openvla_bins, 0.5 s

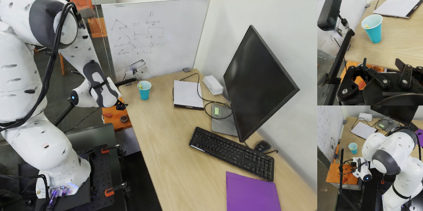R -225 -37 996, 45 -2 89, 57 77 -27, 88. Camera 821, 4 -67 -74

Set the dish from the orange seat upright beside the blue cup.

98 137 151 103 82 173 253
